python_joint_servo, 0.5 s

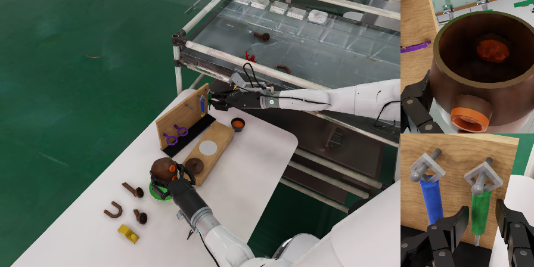R joints 38 -77 -26 59 -126 0 54, 619 -137 135, 89 23 -40, 25 -97 0, 27. L joints -37 64 70 -32 -59 55 -81, 538 223 131, 95 -24 -21, 27 94 18, 86. Camera 135 486 928, 40 -46 -79, -75 -66 0
right.servo_j([0.664, -1.343, -0.446, 1.022, -2.191, 0.005, 0.951])
right.gripper.move(0.027)
left.servo_j([-0.639, 1.120, 1.230, -0.558, -1.031, 0.966, -1.408])
left.gripper.move(0.086)

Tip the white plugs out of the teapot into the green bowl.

right.servo_j([0.564, -1.362, -0.302, 1.168, -2.253, -0.100, 0.910])
right.gripper.move(0.029)
left.servo_j([-0.628, 1.130, 1.170, -0.546, -0.969, 0.957, -0.757])
left.gripper.move(0.081)
